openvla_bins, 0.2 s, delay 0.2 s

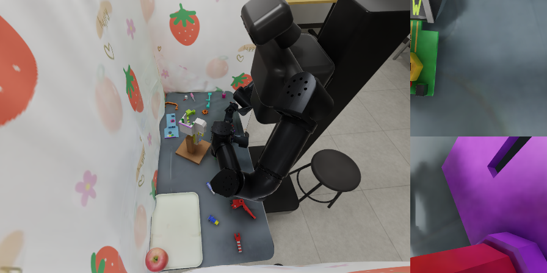R 99 56 1092, -18 96 21, 97 21 -14, 38. L 78 94 1043, -1 57 82, -18 81 -56, 48. Camera 956, 0 -56 -83

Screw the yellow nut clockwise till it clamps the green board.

128 128 128 128 128 128 0 128 128 128 129 90 74 114
